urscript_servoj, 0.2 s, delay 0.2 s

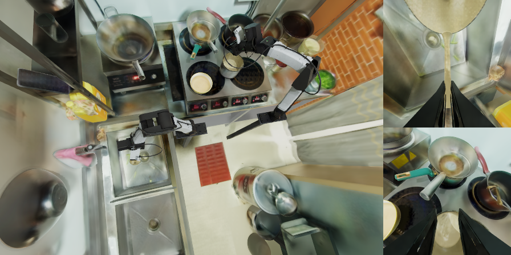R joints 34 108 95 -30 5 -4, 449 -18 557, 66 33 -67, 53 -84 11, 41. L joints 95 120 57 -12 4 -76, -25 683 273, 4 28 -96, 15 95 28, 11. Camera -185 423 1288, 21 -13 -97, -19 -98 9
servoj([0.5890, 1.8801, 1.6531, -0.5154, 0.0944, -0.0662]) # right
rq_move(149) # right
servoj([1.6657, 2.0892, 1.0017, -0.2106, 0.0731, -1.3279]) # left
rq_move(226) # left

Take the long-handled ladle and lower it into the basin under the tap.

servoj([0.5302, 1.9320, 1.6847, -0.5224, 0.2106, 0.0815]) # right
rq_move(151) # right
servoj([1.7298, 2.3052, 1.2353, -0.2835, -0.0191, -1.3212]) # left
rq_move(255) # left
